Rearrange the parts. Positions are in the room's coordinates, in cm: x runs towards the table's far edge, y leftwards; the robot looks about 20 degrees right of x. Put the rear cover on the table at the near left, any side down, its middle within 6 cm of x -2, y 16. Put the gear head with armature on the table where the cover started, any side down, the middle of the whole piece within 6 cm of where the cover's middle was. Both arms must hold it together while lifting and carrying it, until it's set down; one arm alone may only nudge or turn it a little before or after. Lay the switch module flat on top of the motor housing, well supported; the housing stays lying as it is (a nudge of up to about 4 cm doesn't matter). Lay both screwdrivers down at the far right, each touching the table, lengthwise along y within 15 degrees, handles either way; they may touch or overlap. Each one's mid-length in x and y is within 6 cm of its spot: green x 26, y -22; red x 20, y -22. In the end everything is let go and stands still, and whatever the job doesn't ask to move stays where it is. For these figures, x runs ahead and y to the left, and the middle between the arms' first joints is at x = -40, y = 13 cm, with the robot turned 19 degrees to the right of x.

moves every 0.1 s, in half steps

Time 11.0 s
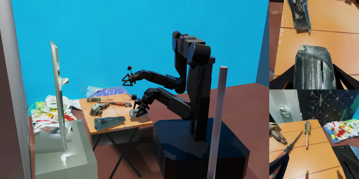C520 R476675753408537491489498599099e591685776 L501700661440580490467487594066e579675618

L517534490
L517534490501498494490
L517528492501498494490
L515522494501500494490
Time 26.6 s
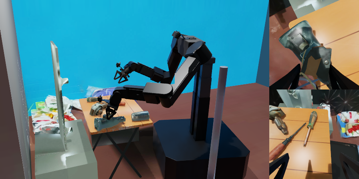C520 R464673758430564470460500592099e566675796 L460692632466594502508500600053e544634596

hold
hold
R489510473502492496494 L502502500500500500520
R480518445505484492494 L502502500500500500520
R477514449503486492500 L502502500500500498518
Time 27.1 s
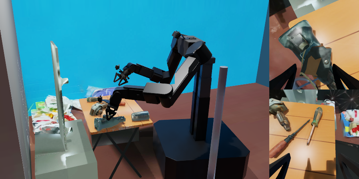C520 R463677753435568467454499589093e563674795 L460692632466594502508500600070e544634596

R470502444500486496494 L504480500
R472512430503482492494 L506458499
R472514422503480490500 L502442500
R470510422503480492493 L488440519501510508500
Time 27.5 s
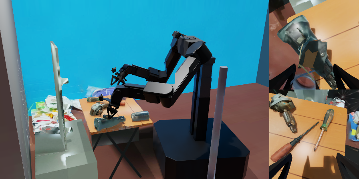C520 R459680743443573463444498583086e554672792 L462689634468595503509500600072e544633596

R470514424503480492493 L474446537505516509500
R470514424503482490500 L474456549505518507500
R472512426503482490494 L469478561507520507494
R472510424503480492494 L464494566508522505494
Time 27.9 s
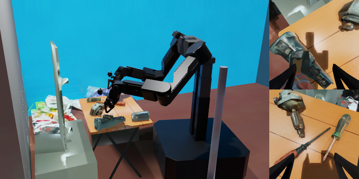C520 R455684731453578459433498575076e544669787 L458685644465593512523496597068e541632598

R472512422503480492500 L463506562508520503500
R480506445501488494500 L472498533504512502500
R480506445503488494493e456476477 L473500529504510500500
R479508437505484494493e447470472 L467504545506518503500
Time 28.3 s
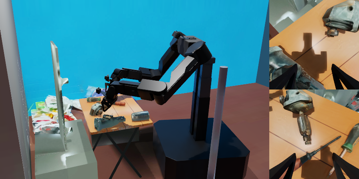C520 R452688721461582458426500567069e536665782 L453687654466592520535492593066e536633604

R473506433507482495500 L462506554506518503500
R478498445502488496500 L473500543504512500500
R483502452502490496493 L475496525502508500493
R487504456502488498493 L474496517504508502493
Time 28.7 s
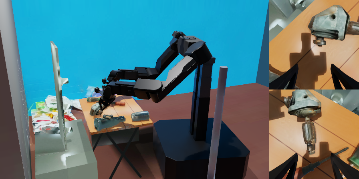C520 R449691714468584457421500561062e529661778 L449690663469591527545489589060e531633611

R485500454502490498500 L474496515502506502500
R485494458502492498500 L479496522502506500500
R486492462502492500500 L482492520502506500500
R487492468502494500500 L483488512502504502500
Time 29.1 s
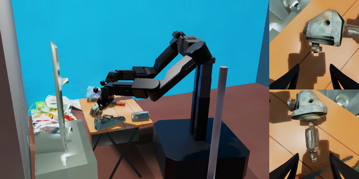C520 R447692709471586457418501557060e525658774 L447691668470591530549487586058e528632615

R491494471 L483488508502504502500
R491492469502494500500 L485490508
R491492469502492500500 L483490510500504502500
R487488470500494502500 L485488512502506502500
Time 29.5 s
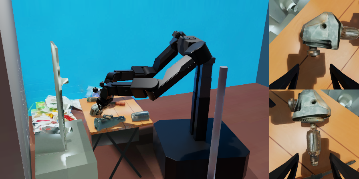C520 R447693707474587458416501554060e523657772 L445692670472590533552486584058e526632617

R489486475 L485486504
R494488479 L488486499
R496488481 L490486497
R496486481 L492484499
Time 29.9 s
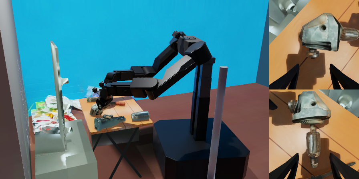C520 R446693706474587458416501554060e522656772 L445692670472590533552486584058e526632618

R496486481 L492484499
R496486481 L492484499
R496486483 L492486499
R497492492 L496492500
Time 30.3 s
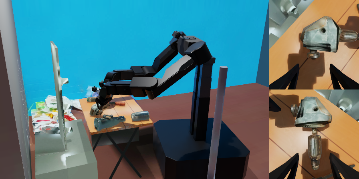C520 R446692704473586457415500553060e521655770 L444691670471590533553486584058e525631618

hold
hold
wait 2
R494524495 L498524504
R493542493 L493542507
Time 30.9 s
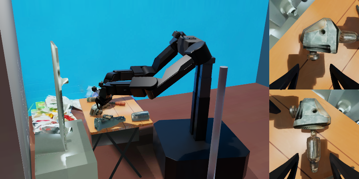C520 R444694703472586457415499553060e521655770 L443692671470589534553486583058e525631619

R498546496 L497550508
R498538498 L499546506
R496530498 L500544500
R496524496 L502544496
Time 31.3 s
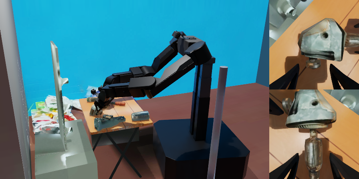C520 R444701702473586457415500553060e520654768 L441697673470589535553486583058e523631624

R498520496 L506540497
R498516496 L508536501
R498514496 L508536501
R496514496 L510538503
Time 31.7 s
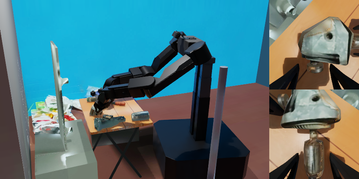C520 R444704701473586457415500553060e519654767 L440700673469589534553486584058e522632626

R496514498 L510538501
R498510498 L510534501
R500506500 L510530499
L512524499
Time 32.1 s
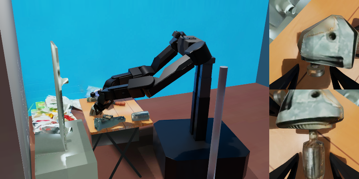C520 R443706701473586457415500553060e519653766 L440702673470589534553486584058e522632628

L512522499
L512520501
L512520499
L510516503
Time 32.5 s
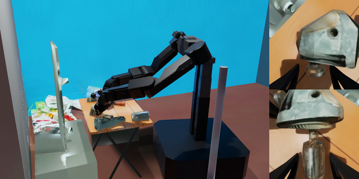C520 R443706701473586457415500553060e519653766 L441704673471590534553486584058e522633628

L504508500
hold
hold
hold
hold
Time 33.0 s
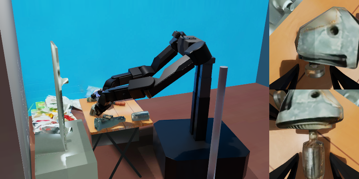C520 R443706701473586457415500553060e519653766 L441705673471590533553486584058e522633628

R500500500500500500460 L500500500500500500460
R500500500500500500460 L500500500500500500460
R500500500500500500460 L500500500500500500460
R500500500500500500463 L500500500500500500467
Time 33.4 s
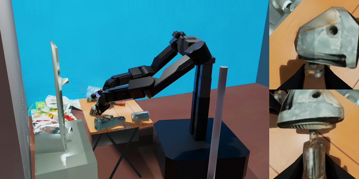C520 R443706701473586457415500553038e519653766 L441705673471590534553486584034e522633628

R500500500500500500463 L500500500500500500467
R500500500500500500463 L500500500500500500467
R500486500 L500486500
R500474500 L500474500
R498452502 L498450502
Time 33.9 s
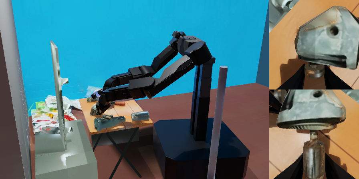C520 R445706701476588460415501552037e519653766 L443704674473591532553486584034e522633627

R494430497 L496428502
R486436496493500507490 L490438501503500506490
R482452498493502509490 L486454502503502508490
R484466502493502507490 L487468505503502506490
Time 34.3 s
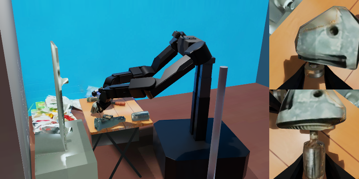C520 R446701701477589460415501552037e519654766 L444700673473591531552487584034e523633624

R486466500493502507490 L485470504
R484468502493502507490 L485470504
R484468500493502507490 L487470505
R486472500495500506490 L490474503
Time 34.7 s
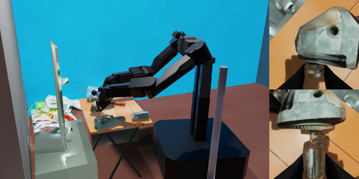C520 R445700701475588459415501553037e519654766 L443698673472591531552487584034e523632624

R490480501 L494484501
R492486503 L496490504
R492488503 L498494504
R494492501 L498496502
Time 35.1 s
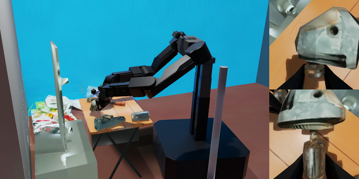C520 R444698701474587458415500553037e519654767 L442696673471590532553487584034e523632623

R496494502
hold
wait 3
R528492499500510500490 L522496498500508498490
R557486496500518500490 L545488497500516498490
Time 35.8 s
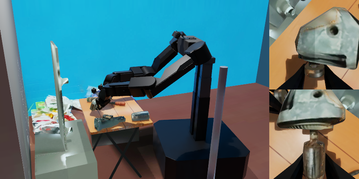C520 R447695701472588460417499556037e521656767 L443694673471590534555487582034e524631622

R555494490496512502490 L543492495498516500490
R561504495498512500490 L548504499500516498490
R573510496502518498490 L558510500498520498490
R569514492500514498490 L552514500498516498490
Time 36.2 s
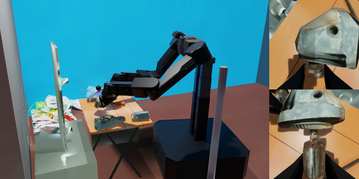C520 R457692700467586462424500565037e532666768 L450691673474589537565487575034e527631615

R570518490500514498490 L555516496498516496490
R576514490500518498490 L559514496498518498490
R566516487498514498490 L551514494496516498490
R570524490500514496490 L555522494498516496490
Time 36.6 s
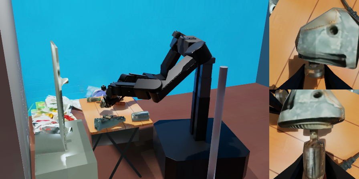C520 R468692699462586466432500573037e542673767 L458691673479589540573487567034e531632609

R576522490502518496490e559534492 L559522496498518498490
R568524487500512496490e549526497 L555522494496514496490
R562538489502508496490 L551538496496512496490
R557540492502512496490 L546542499498514498490
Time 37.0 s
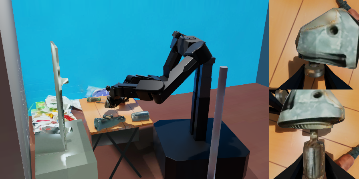C520 R477694698459586470440499580037e550678766 L465692673482589542579487560034e534633606

R559544491500512496490 L549544495496514496490
R543538491501506494490 L537538494496508496490
R527536495e515506506 L523536496496504498490
R515536494e505502509 L517536496
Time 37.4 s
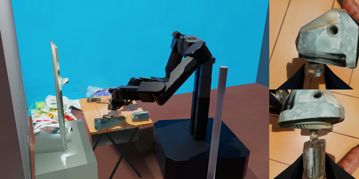C520 R482698697458586471444501583037e556680765 L469696672485589543582487556034e535634605

R514540498 L516542498
R516542500505500494490 L517544496
R516542502505500494490 L516544498496502496490
R518542502505500494490 L516544500496502496490
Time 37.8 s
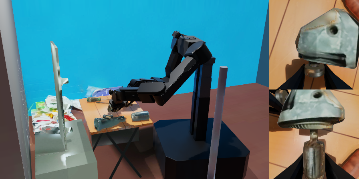C520 R482701696457585471444500583037e556680766 L469699672484589543582487556034e535635606

R520542502505500494490 L518544498496502496490
R522544500503500494490 L520546498494502495490
R520538502505500494490 L520540498494502495490
R520530502505500494490 L518534500497502494490
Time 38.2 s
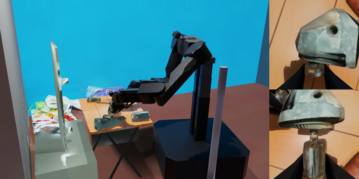C520 R483704696457586470444501583037e557680766 L469701672484589543582487556034e535635606

R518526502505498494490 L516528500496502496490
R518526502504498496490e505500507 L516528500
R516524502 L516526500
R514522504504498496490 L516524500
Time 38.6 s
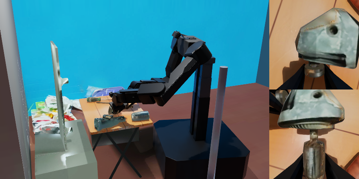C520 R483705696458586471444500583037e557680766 L470703672485589543582487556034e535636607

R512518501 L512518499
R510514501 L508514499
R506510501 L506508501
R504506500 L502506500
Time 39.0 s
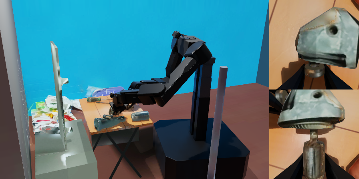C520 R484706696458586471444500583037e557681767 L471704672486590542582487555034e536637607

R504506500 L502504500
R504506500 L504504500
R504506500 L504504500
R504506500 L502504500
R502504502 L504504500
R502504502 L502504500
R502504502 L502504500
R502504502 L502504500
L502504500
R502502500500500498520 L502504500500500498520
R502502500500500500520 L502504500500500498520
R500500500500500500518 L502502500500498500518
L489492495
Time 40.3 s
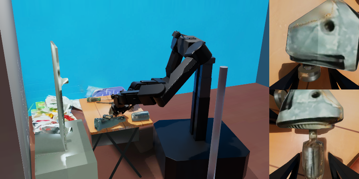C520 R484706697458586472444500583055e557680767 L473707673488590542583486554052e536637607

L487484492
L488486497
L490490497
R508470503 L495468493
R513442506 L497448488
R492420521498506498500 L498422484
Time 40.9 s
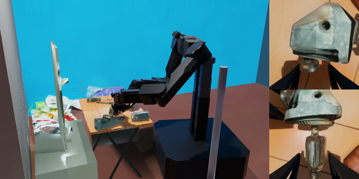C520 R487702698462589474444501583055e556680767 L474702671488591541582486555052e537636605

R469420543499512492500 L494410483
R438442553497514492492 L495416487
R430468553497514490492 L499430492
R436494555502516484495e443466528 L501440492
